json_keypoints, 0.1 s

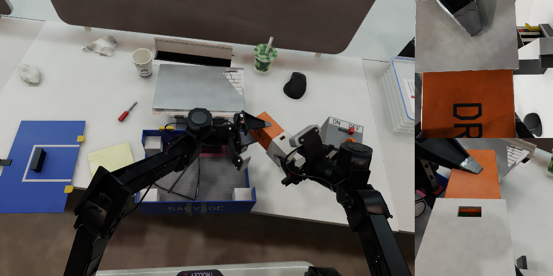R 319 -235 208, 71 48 -52, 55 -83 -1, 51. L 384 -186 209, 6 -100 0, -1 0 -100, 68. Camera 4 8 850, 49 -5 -87, -4 -100 4
{"right": {"points": [233.9, -292.7, 270.5, 299.3, -205.7, 208.6, 338.7, -265.1, 207.8]}, "left": {"points": [376.9, -66.3, 209.6, 383.5, -186.0, 165.2, 384.4, -186.2, 253.0]}}

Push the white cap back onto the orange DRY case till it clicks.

{"right": {"points": [238.0, -289.7, 270.2, 315.0, -219.4, 209.0, 331.6, -244.3, 208.7]}, "left": {"points": [375.3, -68.2, 209.2, 380.2, -188.1, 185.6, 380.6, -188.1, 232.6]}}
